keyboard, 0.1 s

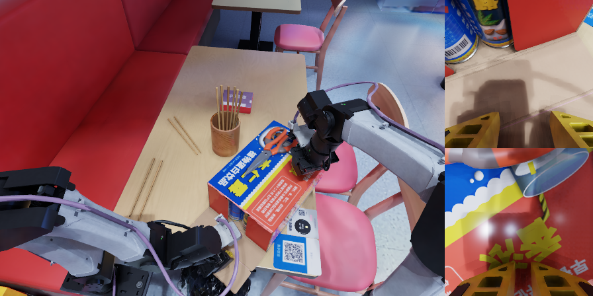R 216 573 414, -6 98 20, 95 0 30, 12. L 2 696 248, 59 73 35, 50 1 -87, 40. Camera 725, 0 76 65, 100 0 0

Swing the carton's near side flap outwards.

R> x1 L> d10 r13 w2 l1
